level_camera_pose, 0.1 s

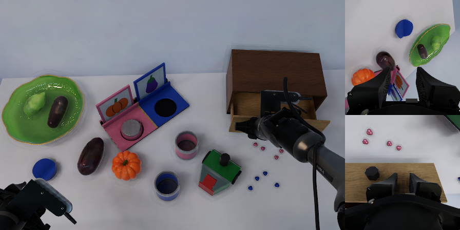R 216 761 388, 5 90 44, -100 1 9, 21. L -320 661 185, -12 76 63, -69 -53 50, 38. Camera 855, -2 87 49, 100 2 0
R554690347505590544400501509021 L420665296488576563431447550038

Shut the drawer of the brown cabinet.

R554689358504589545400500508020
